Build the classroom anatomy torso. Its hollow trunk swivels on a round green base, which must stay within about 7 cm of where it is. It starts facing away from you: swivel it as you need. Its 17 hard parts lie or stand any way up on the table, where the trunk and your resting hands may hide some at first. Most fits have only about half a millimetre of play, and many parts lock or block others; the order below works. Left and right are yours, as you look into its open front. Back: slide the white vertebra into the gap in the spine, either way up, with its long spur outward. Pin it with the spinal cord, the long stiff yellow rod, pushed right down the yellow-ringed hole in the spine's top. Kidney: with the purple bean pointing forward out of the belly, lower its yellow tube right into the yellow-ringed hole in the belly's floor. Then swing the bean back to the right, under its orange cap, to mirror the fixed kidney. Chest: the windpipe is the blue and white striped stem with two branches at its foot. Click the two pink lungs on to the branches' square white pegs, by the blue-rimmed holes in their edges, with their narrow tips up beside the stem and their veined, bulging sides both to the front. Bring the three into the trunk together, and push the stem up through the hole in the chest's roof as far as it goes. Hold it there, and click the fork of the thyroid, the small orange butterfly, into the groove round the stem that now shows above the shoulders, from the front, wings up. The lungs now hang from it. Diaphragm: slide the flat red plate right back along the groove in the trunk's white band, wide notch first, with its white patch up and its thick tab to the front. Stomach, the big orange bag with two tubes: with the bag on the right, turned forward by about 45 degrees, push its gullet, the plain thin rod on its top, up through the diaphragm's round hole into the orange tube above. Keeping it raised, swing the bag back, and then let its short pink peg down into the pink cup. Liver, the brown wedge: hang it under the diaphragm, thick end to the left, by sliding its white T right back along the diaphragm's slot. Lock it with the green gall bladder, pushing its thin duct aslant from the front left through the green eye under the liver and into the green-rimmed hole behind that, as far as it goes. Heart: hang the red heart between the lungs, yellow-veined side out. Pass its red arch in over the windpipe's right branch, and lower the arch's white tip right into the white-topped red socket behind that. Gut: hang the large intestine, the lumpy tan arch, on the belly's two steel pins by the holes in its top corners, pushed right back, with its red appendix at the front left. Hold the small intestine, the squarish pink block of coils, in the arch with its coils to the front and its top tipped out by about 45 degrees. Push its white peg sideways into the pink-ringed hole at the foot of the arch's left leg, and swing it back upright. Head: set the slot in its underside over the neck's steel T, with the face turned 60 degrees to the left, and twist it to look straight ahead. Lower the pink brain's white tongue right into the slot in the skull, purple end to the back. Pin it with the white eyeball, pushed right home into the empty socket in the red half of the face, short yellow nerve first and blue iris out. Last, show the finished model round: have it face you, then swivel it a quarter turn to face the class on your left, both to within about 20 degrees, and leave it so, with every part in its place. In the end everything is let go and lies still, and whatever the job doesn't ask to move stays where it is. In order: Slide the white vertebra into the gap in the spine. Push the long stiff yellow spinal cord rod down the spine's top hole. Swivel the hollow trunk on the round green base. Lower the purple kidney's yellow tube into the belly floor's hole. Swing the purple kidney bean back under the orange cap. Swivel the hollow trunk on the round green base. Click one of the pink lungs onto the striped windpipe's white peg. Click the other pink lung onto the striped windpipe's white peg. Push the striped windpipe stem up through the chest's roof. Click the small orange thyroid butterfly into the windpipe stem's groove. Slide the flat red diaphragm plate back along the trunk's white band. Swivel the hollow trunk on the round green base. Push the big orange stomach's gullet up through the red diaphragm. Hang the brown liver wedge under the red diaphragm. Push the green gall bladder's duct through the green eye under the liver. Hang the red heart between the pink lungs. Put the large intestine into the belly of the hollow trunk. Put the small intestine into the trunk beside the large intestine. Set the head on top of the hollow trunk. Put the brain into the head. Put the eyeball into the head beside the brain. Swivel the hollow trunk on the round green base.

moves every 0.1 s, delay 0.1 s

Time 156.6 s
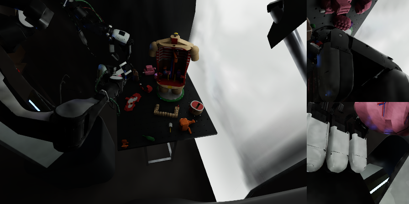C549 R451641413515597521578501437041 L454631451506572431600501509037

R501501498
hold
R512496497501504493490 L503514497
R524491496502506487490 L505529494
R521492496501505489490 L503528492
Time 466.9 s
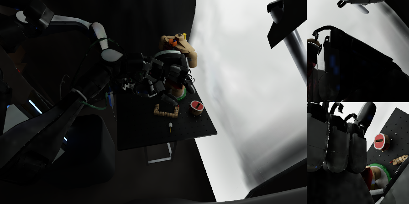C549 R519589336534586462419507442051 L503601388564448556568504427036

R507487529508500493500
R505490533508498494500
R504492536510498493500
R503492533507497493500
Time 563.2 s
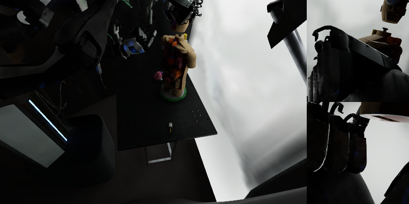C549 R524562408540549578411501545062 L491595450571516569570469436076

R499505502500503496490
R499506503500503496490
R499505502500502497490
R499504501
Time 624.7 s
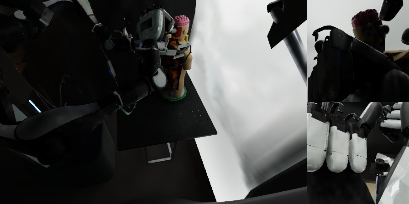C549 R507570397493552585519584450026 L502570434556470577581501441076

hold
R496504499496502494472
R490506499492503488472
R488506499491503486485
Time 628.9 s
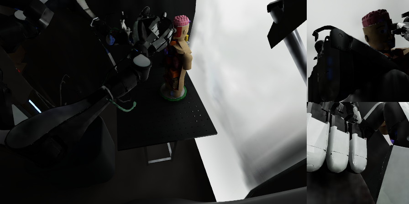C549 R512572399575550544544512411000 L502570443566471569572500431076

R502500501
R503500501
R503500501
R503500501
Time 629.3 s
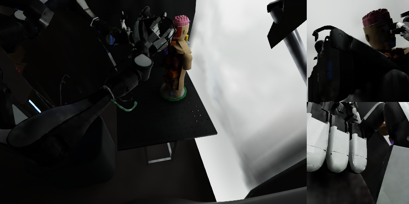C549 R513572399575550544544512411000 L502570443566471569572500431076

R502500501
R503500500
R503500500
R503500500499501500500
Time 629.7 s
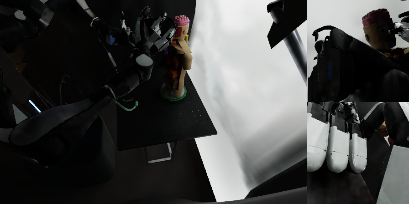C549 R514572399574550544544512411000 L502570443566471569572500431076

R503500501
R502499501
R502499501
hold
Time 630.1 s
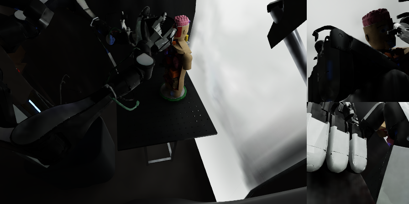C549 R515572399575550543544512411000 L502570443566471569572500431076

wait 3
R501500500
R502500500
R502500500
R503500501
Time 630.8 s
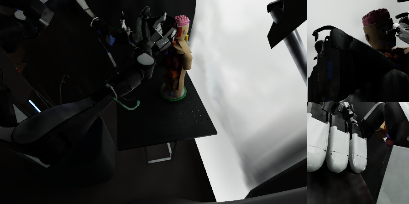C549 R515572399575550543544512411000 L502570443566471569572500431076

hold
hold
hold
hold
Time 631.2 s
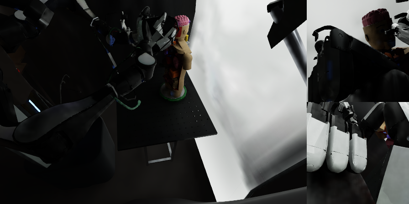C549 R516571400575550544544512411000 L502570443566471569572500431076

R498500498
R495500497
R493501496
R491500496
R489501488
R486501483
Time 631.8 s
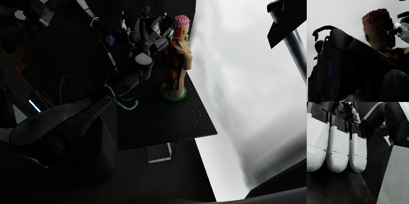C549 R513572399574551544544512411000 L502570443566471569572500431076

R487501482
R492501488
R493501490
R492501491
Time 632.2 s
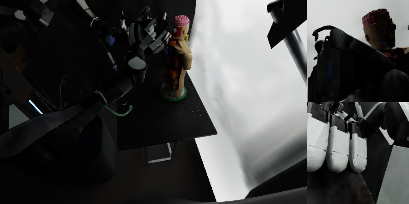C549 R509571395575550544544512411000 L502570443566471569572500431076

R493501491
R494501491
R494501492
R494501492
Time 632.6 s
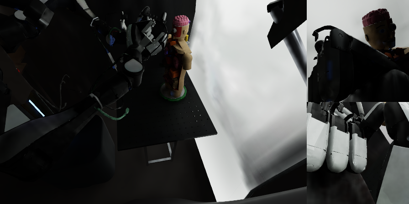C549 R507572392575550543544512411000 L502570443566471569572500431076

R494501493
R495501494
R497500496
R498500498
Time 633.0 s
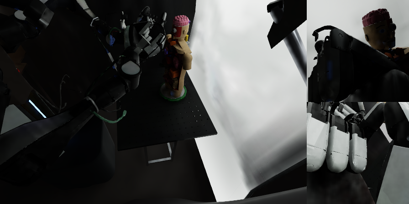C549 R505572390575551543544512411000 L502570443566471569572500431076

hold
hold
hold
hold
hold
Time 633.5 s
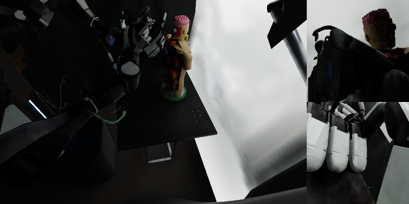C549 R505572389575550543544512411000 L502570443566471569572500431076

hold
R504505495502501508500 L492506492507501503460
R509510491503502516500 L485512484514501506460
R512512488504503518500 L486515483516501509460
R513512488504503518500 L490515486516501510460
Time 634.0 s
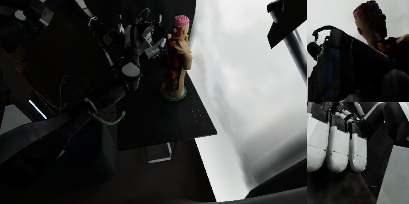C549 R506574388567559545541520411000 L499572439568464564572513431044

R512514489503503519500 L495513492516500509464
R510514490503503518500 L498512495516500508478
R509513491504502517500 L501513497515501508494
R509514492504502518500 L503513498515501508500
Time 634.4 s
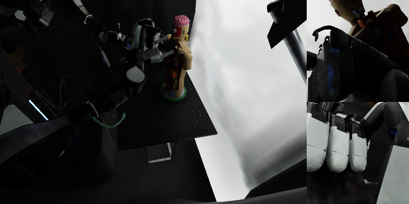C549 R510579384551572546531534411000 L497577435573458554568537437000

R509514492504502518500 L505513499516502509500
R508514493504502518500 L506514500515502509500
R507513494504502518500 L507515501514504509500
R506513494504502518500 L509516503513505509500
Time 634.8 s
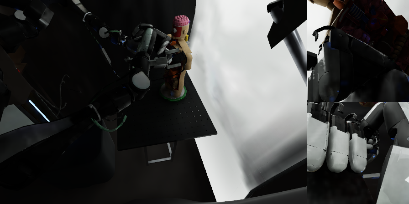C549 R512585381533580550518546413000 L498583433580455541561558446000

R505512495505502518500 L509515503513508509500
R505512496505502518500 L508515503511509509500
R504511496505501518500 L506514501510512507500
R504511497505501518500 L505514500508514507500
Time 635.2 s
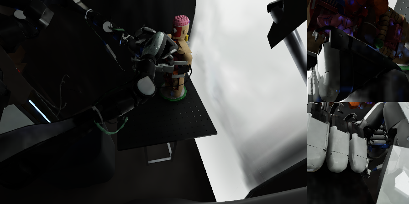C549 R514590379512583555503555417000 L501589432588458521547575453000

R504510497506502517500 L505513502501514509500
R503509497506502517500 L503511500502516506500
R502509498506501518500 L501518497501516507500
R503508498506501518500 L500526496501516508500
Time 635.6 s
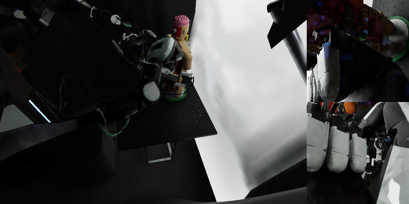C549 R514593377493578562487561422000 L501594432594465498530581450000

R504507498506502517500 L507517495500510506500
R504506499506502517500 L516504496499503503500
R503506499507501517500 L519494494
R503505499507501517500 L519493493
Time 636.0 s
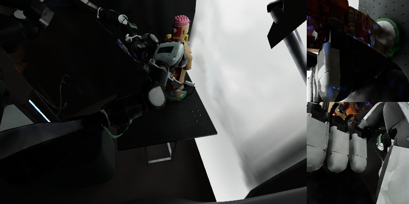C549 R515596377475568569471563428000 L505599431595471488519583448000

R504505498507502517500 L516496498
R504503499508502517500 L514498503
R504503499508502517500 L512500505
R505503499508502517500 L512499506
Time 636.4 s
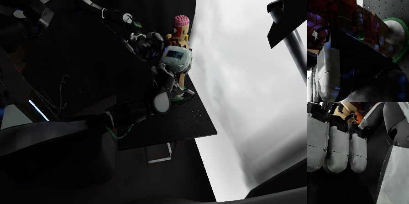C549 R515597376462552577454562436000 L510598431595471487519583448000

R505502500508502517500 L511499504
R506502500508502516500 L513499505
R506501499508502516500 L513499504
R507500499509502516500 L514499504
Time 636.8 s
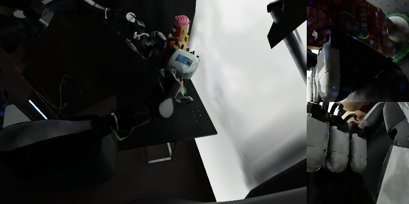C549 R517597375453531583439556444000 L514598433595471486518584448000

R508500499509502516500 L514499504
R509500499509502516500 L514499504
R509500499509502516500 L514498503
R510500498509503516500 L514498502
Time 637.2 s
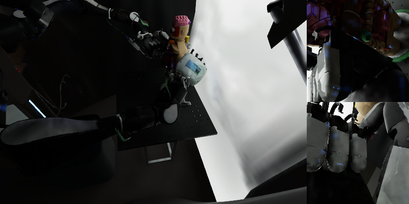C549 R519596375450509586426548453000 L518598434595471486518583448000

R511501498509503516500 L515498501
R512502498510503516500 L515498501
R513503498509503515500 L514498500
R512504498508503513500 L512499499
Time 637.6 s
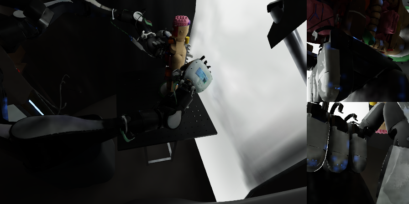C549 R523595373454485588415536462000 L523598435595471486518583448000

R510503499506502509500 L510499499
R508504500504502508500 L508499499
R507505500504502508500 L507499499
R507505500504502508500 L507498499
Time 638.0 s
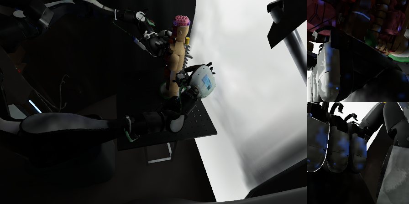C549 R526596372460472587410528467000 L526598435595471486518583448000

R507505499504502507500 L507498499
R506504500503502506500 L507498499
R504503501501501503500 L505499499
R501502501 L503499499
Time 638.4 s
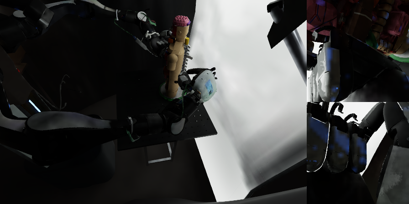C549 R528597372464465587407521470000 L527598435595471486518583448000

L502499499
L501499499
L501499499
hold
hold
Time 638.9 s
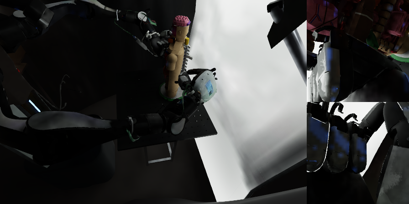C549 R529598372465465587407521470000 L528598435595471487518583448000

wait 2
R499499510497496496500 L494499506
R498498519494493492500 L487498512
R498497526492491489500 L482499516
R497497527493491489500 L481499519
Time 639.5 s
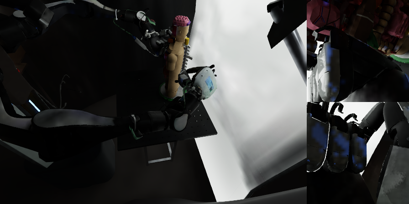C549 R528598375458473586410524464000 L526596436595470487519582447000

R496498524496495493500 L474494517501504501500
R495498520499498497500 L467487513501508500500
R495498513 L475489510500507500500
R492499505500503500500 L476489511500506500540
